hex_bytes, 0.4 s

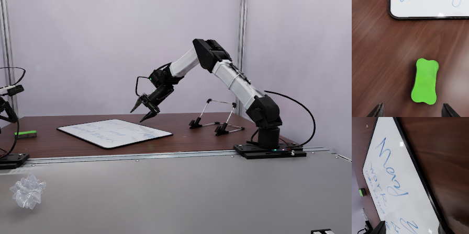R -168 224 1244, -74 67 -6, 66 74 10, 56. L -596 198 1026, 52 75 41, 65 -4 -76, 61. Camera 270, 0 18 98, 100 0 0

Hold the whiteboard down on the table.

65689867E7A1853890BD47AC7EF83481E7DB85F56A
